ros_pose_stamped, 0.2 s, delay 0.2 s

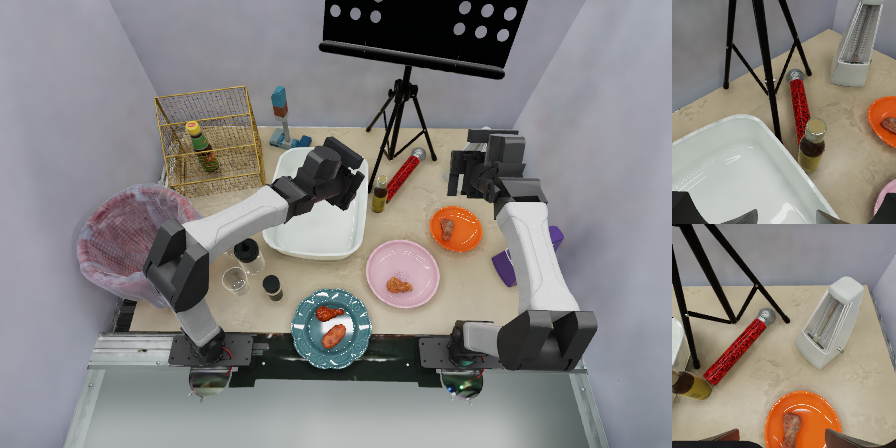R 341 -308 230, 75 1 -67, 0 -100 -1, 74. L 365 -20 173, 63 -53 -57, -66 -75 -3, 51. Camera -169 -5 954, 49 1 -87, 1 -100 0
right_pose: {position: {x: 0.3415, y: -0.3081, z: 0.2299}, orientation: {x: -0.913, y: 0.002, z: -0.409, w: 0.005}}
right_gripper: {position: 0.0740}
left_pose: {position: {x: 0.3652, y: -0.0203, z: 0.1732}, orientation: {x: 0.826, y: -0.317, z: 0.440, w: 0.153}}
left_gripper: {position: 0.0514}

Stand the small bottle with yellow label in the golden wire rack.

right_pose: {position: {x: 0.3414, y: -0.3081, z: 0.2298}, orientation: {x: -0.913, y: 0.002, z: -0.408, w: 0.005}}
left_pose: {position: {x: 0.3644, y: -0.0569, z: 0.1755}, orientation: {x: 0.815, y: -0.335, z: 0.437, w: 0.179}}
left_gripper: {position: 0.0516}
